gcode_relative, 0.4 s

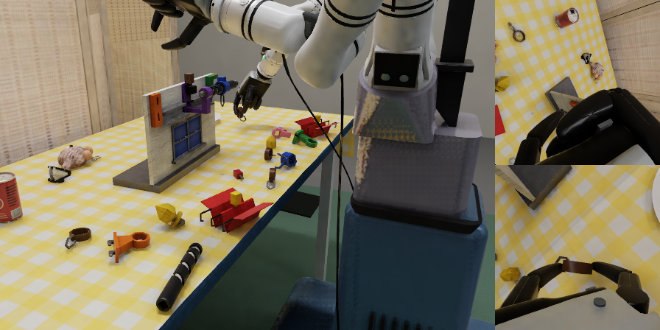R 484 -331 66, 13 64 -76, 73 -58 -37, 34, tips -7 72 134, -6 128 141, -14 89 85, -32 88 81, -51 93 79. L 364 265 338, 66 -14 -73, 66 -36 66, 30, tips 13 69 134, 15 122 140, 20 86 84, 37 87 77, 55 94 73. Camera -49 878 391, 36 -86 -35, -92 -39 0

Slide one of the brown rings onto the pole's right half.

T1 G91 G1 X-6.4 Y33.4 Z26.4 A-6.5 B-10.9 C11.9 S0.0
T2 G91 G1 X0.0 Y0.0 Z0.0 A0.0 B0.0 C0.0 S33.4
